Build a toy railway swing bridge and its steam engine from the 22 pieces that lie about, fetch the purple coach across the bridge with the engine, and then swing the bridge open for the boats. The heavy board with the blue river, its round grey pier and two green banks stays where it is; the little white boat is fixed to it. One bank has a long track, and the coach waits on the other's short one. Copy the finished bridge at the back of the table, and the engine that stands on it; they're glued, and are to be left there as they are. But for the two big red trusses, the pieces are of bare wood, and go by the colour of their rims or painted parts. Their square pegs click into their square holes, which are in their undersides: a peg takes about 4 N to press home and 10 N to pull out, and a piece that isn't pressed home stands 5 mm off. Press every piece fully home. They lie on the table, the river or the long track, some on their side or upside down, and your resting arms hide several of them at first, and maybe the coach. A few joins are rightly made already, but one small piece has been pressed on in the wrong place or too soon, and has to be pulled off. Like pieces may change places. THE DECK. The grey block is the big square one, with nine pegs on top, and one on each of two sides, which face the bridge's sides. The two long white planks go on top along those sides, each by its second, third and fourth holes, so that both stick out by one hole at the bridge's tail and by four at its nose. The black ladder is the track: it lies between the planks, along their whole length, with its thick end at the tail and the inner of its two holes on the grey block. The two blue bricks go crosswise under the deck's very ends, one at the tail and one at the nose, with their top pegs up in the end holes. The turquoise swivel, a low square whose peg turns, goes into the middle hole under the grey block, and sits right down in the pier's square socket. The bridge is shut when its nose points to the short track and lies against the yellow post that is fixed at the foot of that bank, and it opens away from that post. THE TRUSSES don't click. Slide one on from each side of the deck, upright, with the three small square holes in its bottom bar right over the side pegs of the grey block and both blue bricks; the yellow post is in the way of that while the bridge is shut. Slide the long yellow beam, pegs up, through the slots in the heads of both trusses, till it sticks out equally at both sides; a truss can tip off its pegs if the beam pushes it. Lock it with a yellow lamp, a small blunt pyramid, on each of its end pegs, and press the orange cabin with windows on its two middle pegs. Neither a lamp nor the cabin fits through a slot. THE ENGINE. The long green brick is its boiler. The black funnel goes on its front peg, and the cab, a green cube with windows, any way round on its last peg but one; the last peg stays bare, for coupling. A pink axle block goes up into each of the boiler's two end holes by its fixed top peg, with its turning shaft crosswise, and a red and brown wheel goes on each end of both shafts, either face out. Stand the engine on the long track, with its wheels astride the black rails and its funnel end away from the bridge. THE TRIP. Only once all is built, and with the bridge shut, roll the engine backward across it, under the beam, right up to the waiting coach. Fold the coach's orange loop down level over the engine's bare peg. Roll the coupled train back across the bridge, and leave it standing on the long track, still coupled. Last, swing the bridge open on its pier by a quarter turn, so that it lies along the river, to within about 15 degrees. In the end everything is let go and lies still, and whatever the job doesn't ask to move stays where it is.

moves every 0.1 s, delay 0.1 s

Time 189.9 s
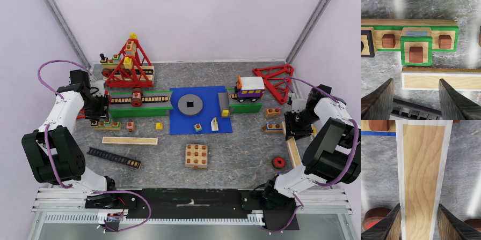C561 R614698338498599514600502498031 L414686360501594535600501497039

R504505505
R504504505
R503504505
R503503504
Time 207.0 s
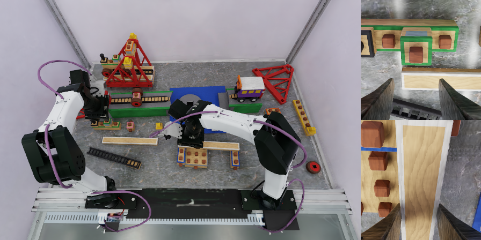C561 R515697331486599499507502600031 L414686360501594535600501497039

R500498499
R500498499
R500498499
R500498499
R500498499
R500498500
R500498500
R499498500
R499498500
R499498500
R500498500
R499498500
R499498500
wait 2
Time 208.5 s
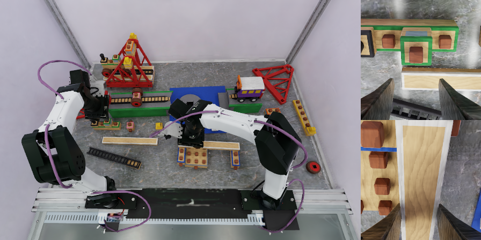C561 R515696331486599499507502600031 L414686360501594535600501497039

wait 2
R499499498
R499498495
R499500496
R500502496
R499504497
R499505496
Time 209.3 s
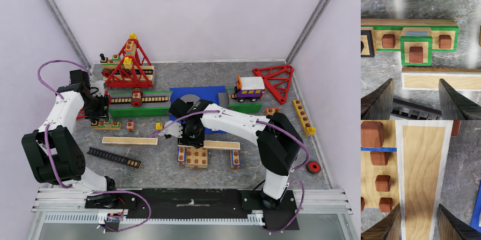C561 R515695331485599500507501600031 L414686360501594535600501497039

R500505496
R500506496
R500506496
R500505497
R500505497
R501505498
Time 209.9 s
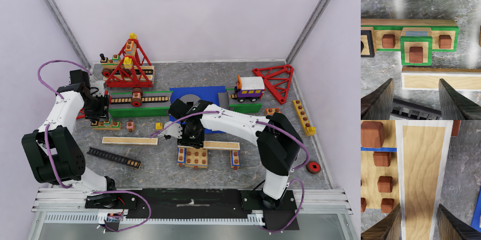C561 R515695330485599500506501600031 L414686360501594535600501497039

R501504499
R500503500
hold
hold
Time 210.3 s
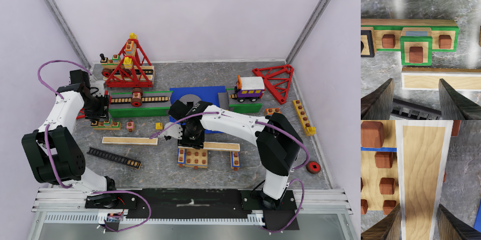C561 R515696330485599500507501600031 L414686360501594535600501497039

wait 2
R501504501500500498490
R502506502
R502508502
R501510501
R501511501
R502512501
R502511501
R502510501
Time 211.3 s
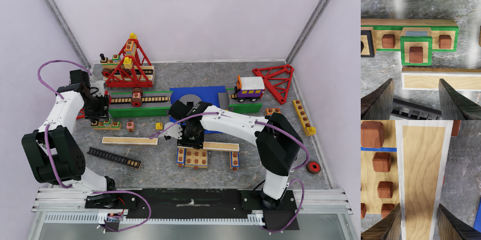C561 R514697330484599500507501600031 L414686360501594535600501497039

R503509500
R503509500
R503509500
R503509500
R503508500
R502505500
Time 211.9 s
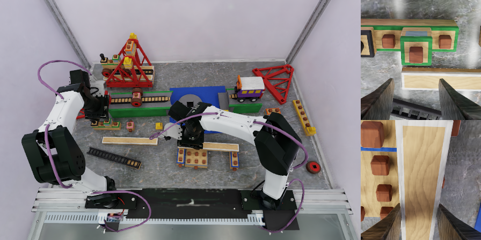C561 R515698330485599500507501600031 L414686360501594535600501497039

R501503500
hold
hold
hold
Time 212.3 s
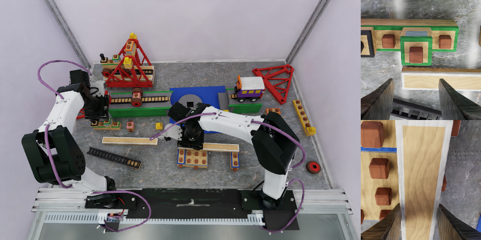C561 R515700330486599499507502600031 L414686360501594535600501497039

hold
R500502500
R500504500
R503510497499500498490
R507515494497500496490
R510521492496500495490
R513525490494500493490
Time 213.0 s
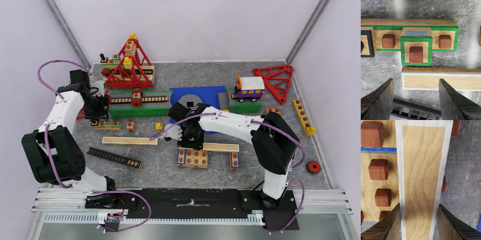C561 R515700330486599500507502600031 L414686360501594535600501497039

R514527488493500492490
R515526488493500492490
R516528486493500491490
R518529485492500491490
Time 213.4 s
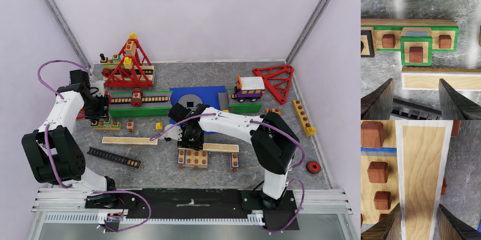C561 R515701330486599500507501600031 L414686360501594535600501497039

R519530484491500490490
R520532483491500489490
R522534482490500488490
R523536481490500488490
R523535481490500488490
R522535481490500488490
R521534482490500488490
R521534482490500488490
R522535482490500488490
R523535482490500488490
R523535481490500488490
R522535481490500488490
R522535482490500488490
R522535482490500488490
R522535482490500488490
R516525487493500492504
R510515492495500495500
R504506497498500498508
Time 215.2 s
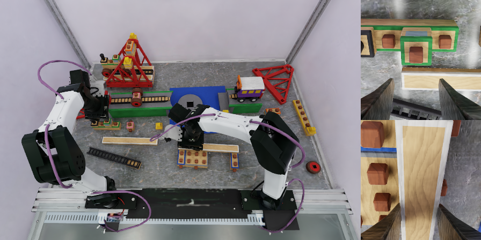C561 R515701330486599500507501600031 L414686360501594535600501497039

R497496502501500501500
R497497501501500501514
R498498501501500501511
R499491502500500501508
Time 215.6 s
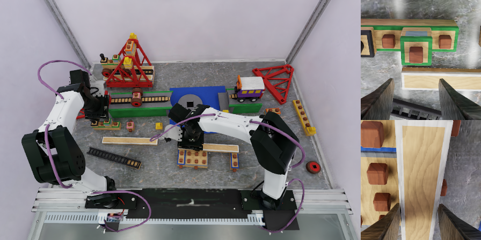C561 R515701330487599500507501600038 L414686360501594535600501497039

R500484502
R501470502
R501457503
R499460503
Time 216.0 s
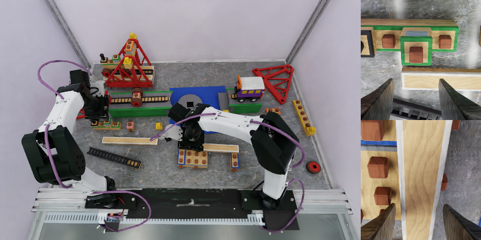C561 R516699330488599499508502600042 L414686360501594535600501497039

R500469502501500503500
R502479500
R501484500
R499485502502500503500
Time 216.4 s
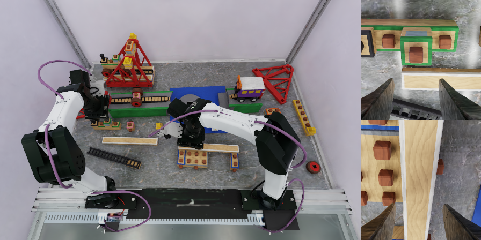C561 R516694330489599499508502600042 L414686360501594535600501497039

R498485503502500504500
R497486503502500504500
R497489503502500504500
R497494502
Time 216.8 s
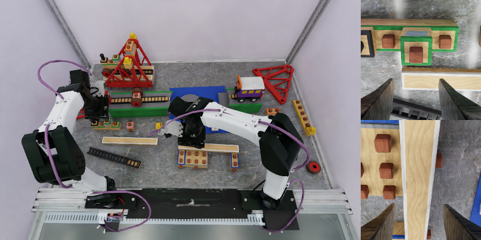C561 R516691331487599500508501600042 L414686360501594535600501497039

R498499500
R498502500
R498502500
R498502500
R499502500
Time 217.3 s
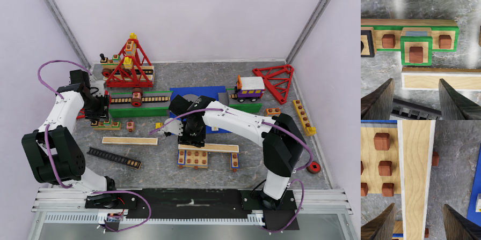C561 R516690331486599501508500600042 L414686360501594535600501497039

R499503500
R500503500
R500502500
R500502500
R500502500
R500502500
R500502500
R500502500
R500502500
R500502500
R500502500
R510497503502507501500 L510498497499508501500
R520492506503515503500 L520496494498516502500
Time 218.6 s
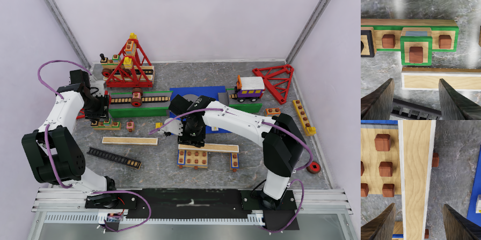C561 R515690331485599501508500600042 L414686360501594535600501497039

R529488508505522505500 L528495490497524503500
R534481509507526506500 L533494487496528503500
R532477510509528508500 L532494485496530503500
R531479510509528508500 L531494484496530503500
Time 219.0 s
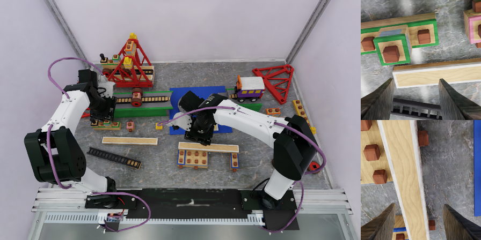C561 R523688333482598506525499597042 L421686359504595531597503478039

R533483510508529507500 L532496483497530502500
R533485510508529506500 L532497483497531502500
R533484510508529506500 L532499482497531502505
R533484510508529506500 L532503480496531502505
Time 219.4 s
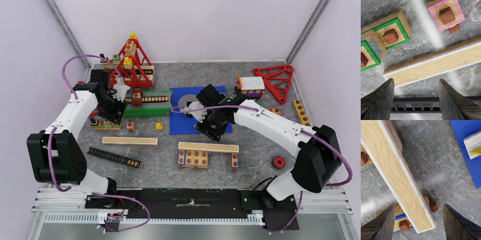C561 R533683336478596517549496587042 L430685357509596527587506451039

R533484510508529507500 L532507479495531502507
R534485511509529507500 L532508479494531502500
R533485510509529507500 L531508479495531501500
R533485511509529506500 L531509479495530501500
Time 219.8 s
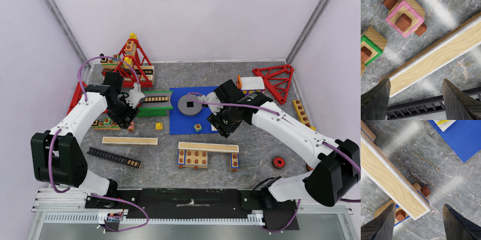C561 R542678339478593529570495571042 L440686353513597522569507428046

R533485511509529507500 L530513478495530501500
R534486511509529507500 L530514479495530502500
R534486511509529507500 L530516479495531501500
R533485511510529507500 L530517481495531501500
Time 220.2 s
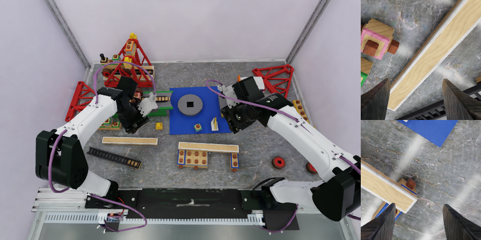C561 R552673342481589541587496549042 L449689349516598515546506411046

R531486511510527507500 L528519482494529501500
R528488510509525506500 L525520484494526501500
R524490509508521505500 L522519486495522501500
R515494507506515503500 L514515489496515500500
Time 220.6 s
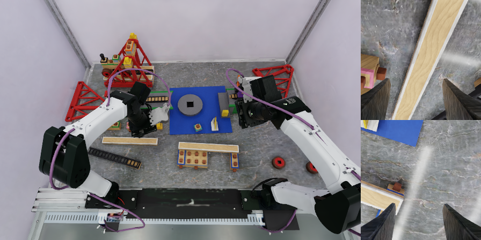C561 R561669345486585551596499527042 L457692346517598508520504402046

R509497505504510502500 L512513490497513500500
R505499503503506501500 L511512491497512499500
R504500503503505500500 L511513491496511500500
R504500503503505500500 L512514490496511500500
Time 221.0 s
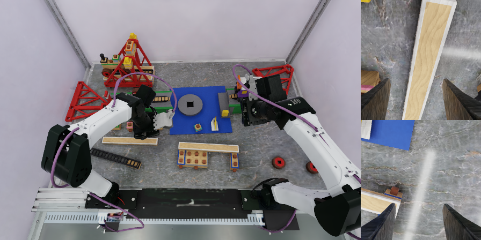C561 R563668346488583554598501520042 L460694344517598506509504401046

R503500502503504500500 L511514490496510500500
R503499502503504500500 L510513490496510499500
R502498502503502500500 L510512490496510499500
R501498502 L507511491496508499500
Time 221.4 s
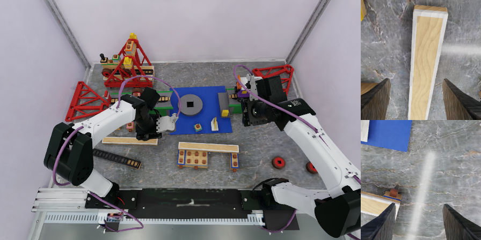C561 R564668346489583555598501518042 L463696344517598504501504400046

L506509491496506500500
L504508491496504500500
L503508491496503500500
L503507492496503500500
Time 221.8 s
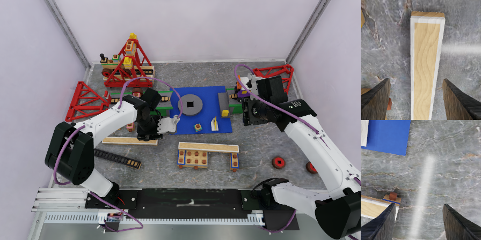C561 R564668347490581557599501517042 L464697343517598503498504400046

L502507492496503500500
L502507492496503500500
L501505494497502499500
L501502496
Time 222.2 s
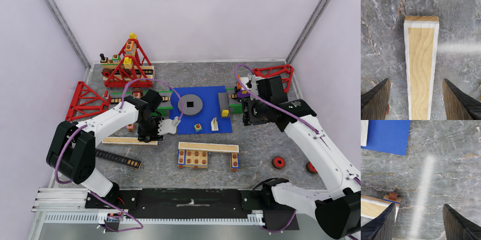C561 R564668347490581557599501517042 L464699342517599501495501400046

hold
hold
hold
hold
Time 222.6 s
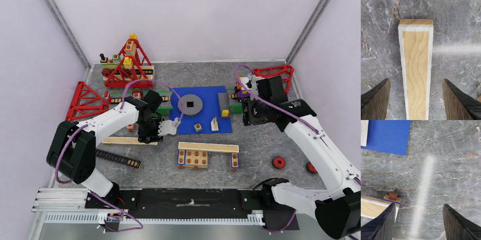C561 R564668347490581557599501517042 L465699341518598499495500400046

L499508501
L500514501500499501500
L500519501
L501516503
L502513505
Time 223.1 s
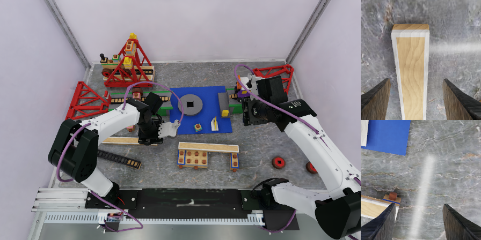C561 R564668347490581557599501517042 L464703340517599497495498400046

L503510506
L503510505
L502510504
L502510503
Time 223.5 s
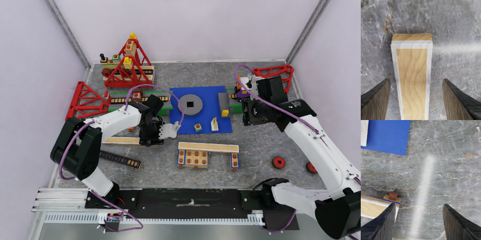C561 R564668347490581557599501517042 L464706341517598498494499400046

L503510503
L502508503
L502505503
L501502504
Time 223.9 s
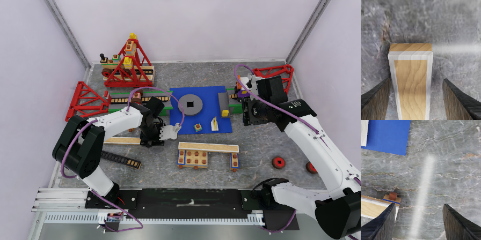C561 R564668347490581557599501517042 L465709341517598498494499400046

L501501503
L501501502
L500501502
L500501502
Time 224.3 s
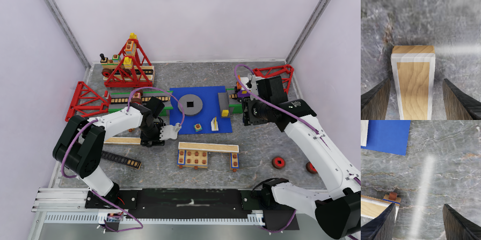C561 R564668347490581557599501517042 L465709341518598499494500400046

hold
hold
L499500501500499501471
L499500501500499501471
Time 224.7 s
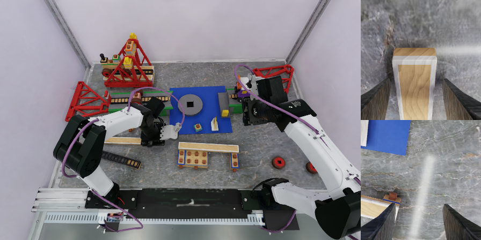C561 R564668347490581557599501517042 L465709341518598499495500400042

L499500501500499501479
L499499501500500500487
L499499501500500500487
L499499501500500500487
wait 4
L501484500
L501469500
L502470501
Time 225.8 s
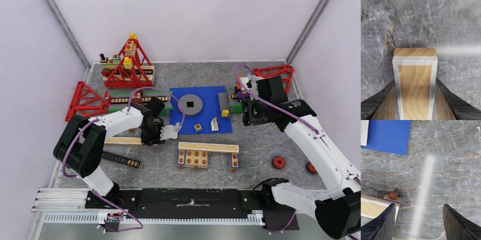C561 R564668347490582557599501517042 L465709341517598498495499400031

L503465494504505500490
L502463484506509500490
L502459477508514501490
L503458475509517501490
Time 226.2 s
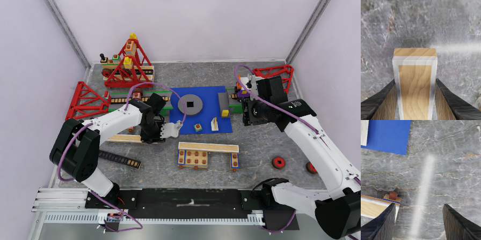C561 R564668347490582557599501517042 L467701340518598500491501400031

L502462475509520503490
L501466474509521505490
L504471478510523506490
L507474482511524505490
